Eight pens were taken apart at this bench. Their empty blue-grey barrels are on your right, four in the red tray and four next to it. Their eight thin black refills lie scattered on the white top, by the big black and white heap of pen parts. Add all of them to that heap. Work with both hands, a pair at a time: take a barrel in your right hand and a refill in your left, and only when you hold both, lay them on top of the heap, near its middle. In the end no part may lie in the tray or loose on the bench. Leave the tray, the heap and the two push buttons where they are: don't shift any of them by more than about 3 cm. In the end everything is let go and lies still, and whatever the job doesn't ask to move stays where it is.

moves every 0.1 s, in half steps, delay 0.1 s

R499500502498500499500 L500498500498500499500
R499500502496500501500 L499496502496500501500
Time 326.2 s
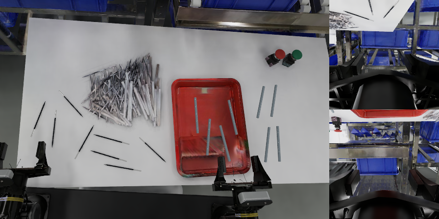C575 R571667255498514599400498498086 L422679263496530595400503494086

R498500510485498499494 L502494507487500500494
R496502518475498497494 L503488510477502500494
R493504525463496497490 L506480517470504500491
R489500530458496498493 L512466526469506497494
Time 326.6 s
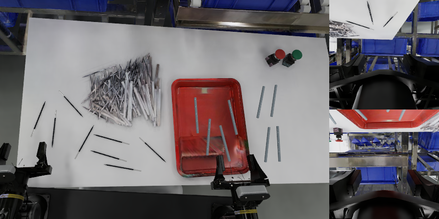C575 R570672256497530595400499497077 L422684262496545589400503494078

R487512529451498501490 L519472530463508497490
R485524529445500504493 L522484534457508495493
R485538524440504508490 L526496533453506494490
R484546520438506507493 L529506532451506495493
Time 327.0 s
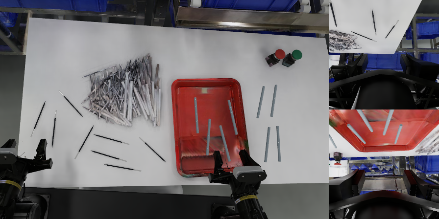C575 R568678259495559581400495497065 L425685265499568574400502497066

R488550515438510505490 L529516532450504497489
R490554511437512503493 L527522531448504498492
R493556508441514500490 L525530530449502500490
R495558507443514494493 L523534530451502501493
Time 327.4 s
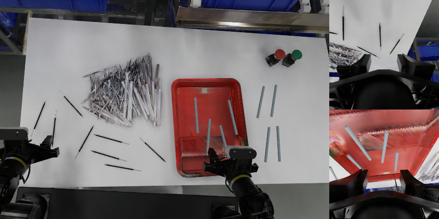C575 R565690260497584554400493505052 L428691268501587548400503498052

R499556508450510492491 L519538528456502503491
R504552508457506491494 L516538527461500503494
R505540504465502490494 L510532521470500502495
R506530500472502490500 L508524514476498502500
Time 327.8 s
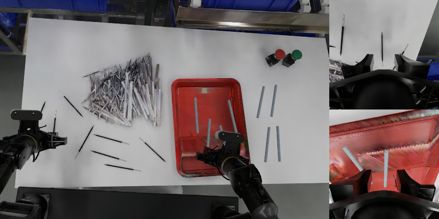C575 R564701261502595531401498511042 L430701272499597525400500498043

R508514496481500493500 L505510508485500501500
R508502495488500493500 L504498506491498501500
R508492495493500495500 L505488504
R506488496495500496500 L505484504
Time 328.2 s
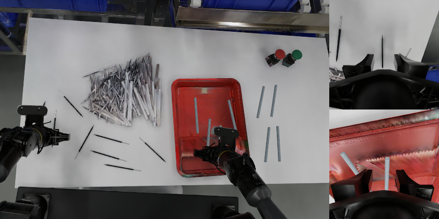C575 R564704261503597524401500512040 L431704272498598519400499498042

R508486495495500496500 L505482504
R506486496495500496500 L503482503
R506488494495500496500 L502482505
R506488494495500496500 L503482503
R506488494495500496500 L503482503
R506488494495500496500 L503482503
R506486494495500496500 L503482503
R508486495495500496500 L503482503
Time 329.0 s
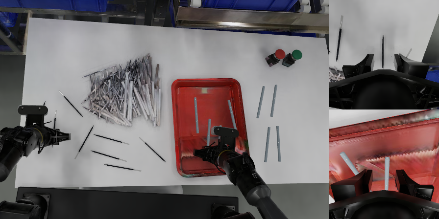C575 R564704262503597524401501512040 L431704272498598518400499498042

R506488494 L501484503
R507490492 L499488502
R506490494 L500492500
R506490494 L500494500
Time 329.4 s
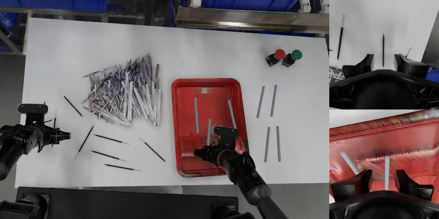C575 R564704262503597524401501512040 L431703273498598517400498498042

R506490494 L500494500
R506490494 L499494502
R506490494 L499494502
R505492493 L500494500
R504494495 L500494500
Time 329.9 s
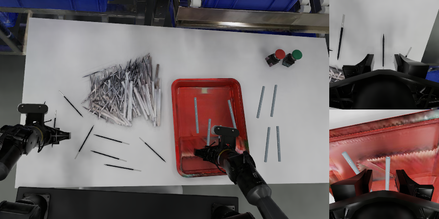C575 R565703261504597522401502512040 L431703273498598517400498498042

R503496499 L500494500
L500494500
L499494502
L500494500
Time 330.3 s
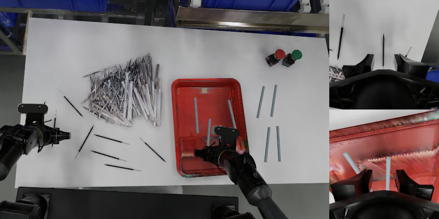C575 R565703261504597522401502512040 L431703273498598518400499498042

hold
hold
hold
hold
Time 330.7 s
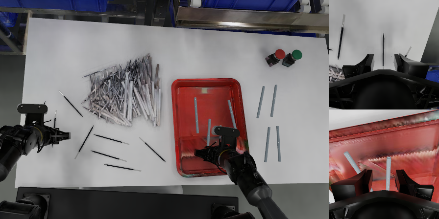C575 R565703261505597522401502511040 L431702273498598518400499498042

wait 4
R500508506 L502510507
R500516513 L502518513
R498528523502500501500 L504530525503502499500
R498538535506500502500 L505540534
R498538533508500503484 L504540531505502498482
R499534525506502502484 L500538523505500498482
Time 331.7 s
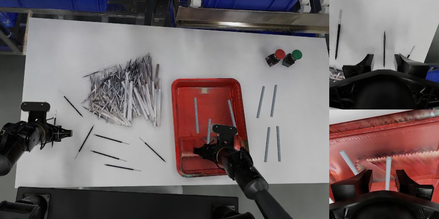C575 R565707264505597522400503510033 L432707276499598519400499498033

R500528513503502503492 L498532512503500499490
R502526501 L496530499
R502522494 L495528490
R501520492 L494526487
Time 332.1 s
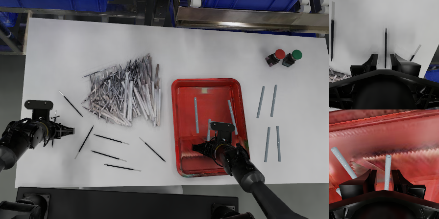C575 R565710266504597524400502509025 L432711277499598520400500499024

R500514494 L495520490
R501510496 L496514494
R501508498502504501475 L495512496500500500477
R501508496502504501475 L495512496500500500477
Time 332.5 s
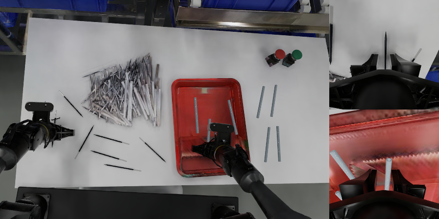C575 R565711266504597524400502509011 L432712277499598520400500499011

R499508496499504502489 L498512495500500500490
R498508495499504502493 L498512493
R498508495499502502493 L498512493
R498508495499504502493 L498512493
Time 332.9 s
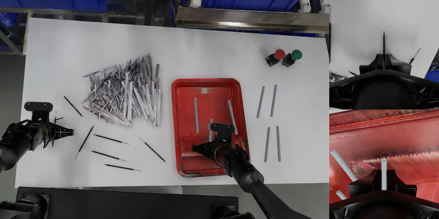C575 R565711266505597524400502509008 L432712277499598521400500499003

R498508495 L498512493
R498508495 L498512493
R496496499 L498502499
R496482505 L500492506
R479450533501502503493 L506458524
